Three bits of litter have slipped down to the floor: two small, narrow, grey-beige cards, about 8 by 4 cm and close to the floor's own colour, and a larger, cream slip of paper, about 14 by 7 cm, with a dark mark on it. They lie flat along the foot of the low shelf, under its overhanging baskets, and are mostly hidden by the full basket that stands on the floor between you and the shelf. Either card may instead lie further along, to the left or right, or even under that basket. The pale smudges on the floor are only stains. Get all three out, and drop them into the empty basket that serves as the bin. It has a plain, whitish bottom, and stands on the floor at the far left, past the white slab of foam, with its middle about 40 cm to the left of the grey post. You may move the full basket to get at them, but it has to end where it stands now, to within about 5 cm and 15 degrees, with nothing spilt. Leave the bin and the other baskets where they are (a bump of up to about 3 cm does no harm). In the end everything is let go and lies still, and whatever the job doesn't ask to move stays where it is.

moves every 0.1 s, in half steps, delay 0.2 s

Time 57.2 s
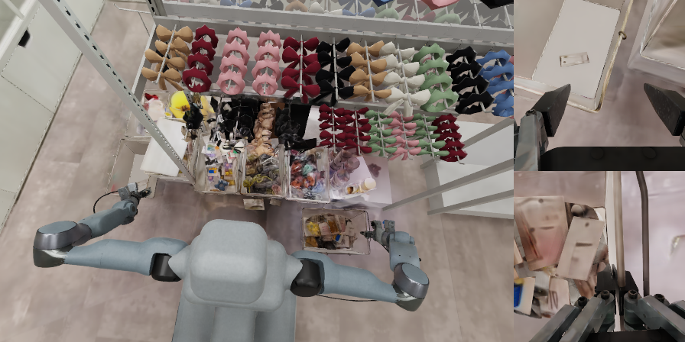C570 R654849284482596521598519494003e623710225 L336831346484581556596500528079e346692258

L408514588494484498500
L429530578493486496500
L441542569495488497500
L463550550495490497500
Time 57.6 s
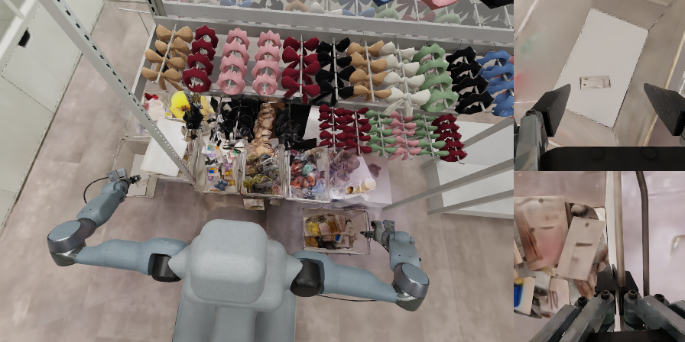C570 R654849284482596521598519494003e623710225 L318834362480585549593501537079e346708260

L477550540493492496500e531592537
L484526521497496498521e522554521
L492506512501496498521
L493498500500498500516
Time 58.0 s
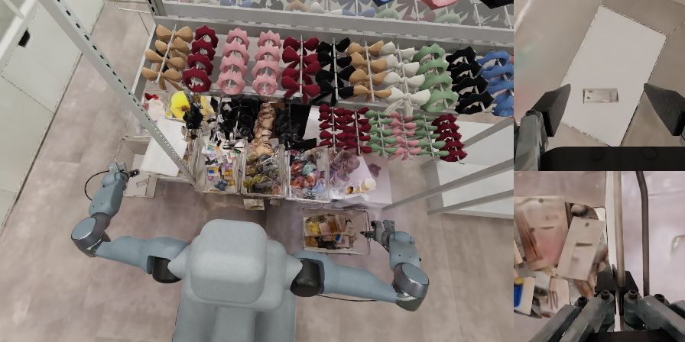C570 R654849284482596521598519494003e623710225 L312844371480588544591501541081e351727265

L499504497500500500505
L503502499
L503502499
L503502499
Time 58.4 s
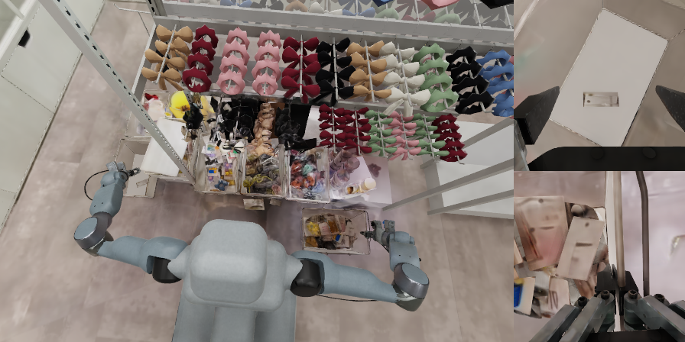C570 R654849284482596521598519494003e623710225 L311843372479587544591500542099e352729266

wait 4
L511476483503504502500
L519450467507506504500
L532436442508512505500
L554440427510516504500
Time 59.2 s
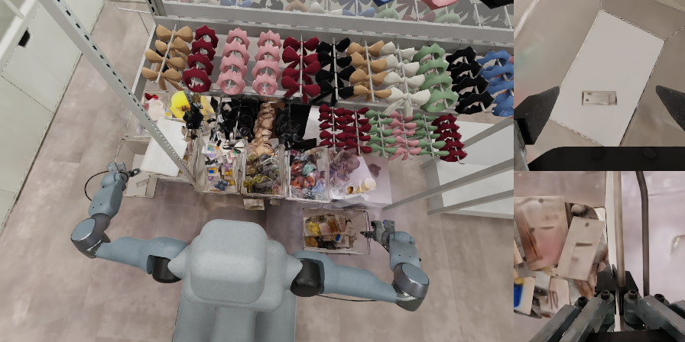C570 R654849284482596521598519494003e623710225 L312840370479586546591500542100e350723264

L570462402507520504486
L582478386503522502486
L593498377500524500478
L593504381500524500486
